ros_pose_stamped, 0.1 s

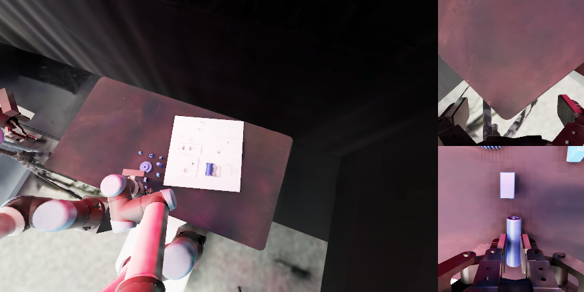R 175 33 24, 0 0 -100, 21 -98 0, 13. L 271 440 298, 0 0 -100, -67 -75 0, 85. Camera 216 -334 976, 29 9 -95, 30 -96 0
right_pose: {position: {x: 0.1750, y: 0.0326, z: 0.0244}, orientation: {x: 0.994, y: 0.107, z: -0.002, w: 0.001}}
right_gripper: {position: 0.0130}
left_pose: {position: {x: 0.2709, y: 0.4399, z: 0.2976}, orientation: {x: -0.934, y: 0.357, z: 0.000, w: 0.001}}
left_gripper: {position: 0.0849}

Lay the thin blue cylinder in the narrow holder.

right_pose: {position: {x: 0.1779, y: 0.0292, z: 0.0523}, orientation: {x: 0.994, y: 0.108, z: -0.001, w: 0.001}}
right_gripper: {position: 0.0000}
left_pose: {position: {x: 0.2709, y: 0.4400, z: 0.2979}, orientation: {x: -0.934, y: 0.357, z: 0.000, w: 0.002}}
